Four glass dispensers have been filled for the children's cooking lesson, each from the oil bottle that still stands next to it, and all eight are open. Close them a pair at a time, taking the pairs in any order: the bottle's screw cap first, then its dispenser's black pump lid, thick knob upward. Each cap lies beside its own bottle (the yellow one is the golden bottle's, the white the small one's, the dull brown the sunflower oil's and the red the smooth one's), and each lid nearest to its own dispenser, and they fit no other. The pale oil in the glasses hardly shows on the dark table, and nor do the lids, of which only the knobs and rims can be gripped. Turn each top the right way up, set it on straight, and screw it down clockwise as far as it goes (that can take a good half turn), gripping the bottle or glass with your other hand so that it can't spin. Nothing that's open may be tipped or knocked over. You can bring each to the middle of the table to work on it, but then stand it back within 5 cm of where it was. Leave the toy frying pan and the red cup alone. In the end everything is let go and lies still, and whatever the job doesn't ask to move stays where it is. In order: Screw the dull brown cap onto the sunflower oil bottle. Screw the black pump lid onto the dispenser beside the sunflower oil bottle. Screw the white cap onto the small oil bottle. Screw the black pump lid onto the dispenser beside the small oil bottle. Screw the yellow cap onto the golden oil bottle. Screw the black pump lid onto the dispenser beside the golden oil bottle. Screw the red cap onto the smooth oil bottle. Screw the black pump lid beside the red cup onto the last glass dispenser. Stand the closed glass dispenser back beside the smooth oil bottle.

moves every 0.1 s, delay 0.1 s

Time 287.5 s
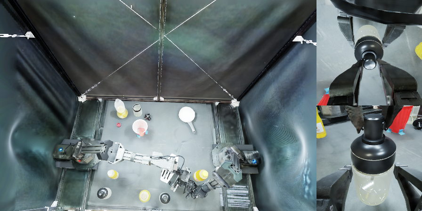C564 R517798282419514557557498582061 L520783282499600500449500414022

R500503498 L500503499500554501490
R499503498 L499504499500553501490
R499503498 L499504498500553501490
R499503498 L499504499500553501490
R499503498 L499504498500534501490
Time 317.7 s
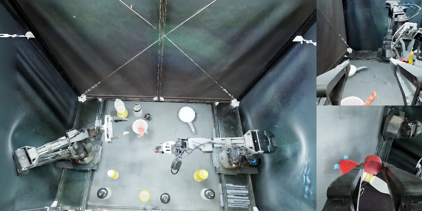C564 R503757303426567500434427483027 L465735334598489513513498401066

R502493507502499491490 L483497527501494502500
R502493507502499490490 L483503525500495502500
R503492508503499489490 L481507525499496502500
R504491509503498487490 L474510536499493503500
R503492507502499491490 L483508528498495502500
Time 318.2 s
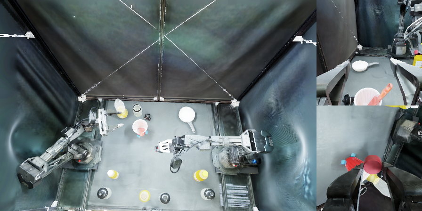C564 R504754304438579499423440477027 L455736345597492521521501402066

R503493508502499490490 L484512525497496502500
R503492508502498489490 L483517525497496502500
R504491507502497487490 L476521534498494502500
R503492508502499491490 L483516525498495501500
R503492507502499491490 L484519522497496501500
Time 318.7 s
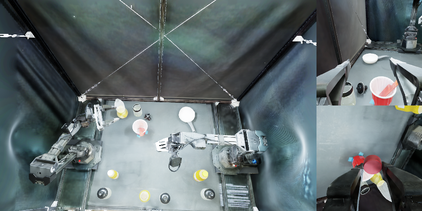C564 R506752305452588499416454472027 L447742356596495527527501404066

R504492507502498489490 L483525522497496501500
R505491507502497486490 L478531528497494501500
R504493507501498490490 L484522521497495500500
R504492507501499490490 L485523518497496500500
R504490508502498489490 L484528519497496501500
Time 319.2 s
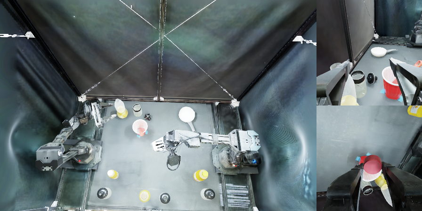C564 R507749305468595499410470467027 L440751364595497531531502405066

R506490508502497487490 L480534524497495501500
R505492507501498491490 L485524517497496500500
R505492507501499491490 L487522515497496500500
R505491507501499491490 L488522514498496500500
R506491507501499490490 L486524516498496500500
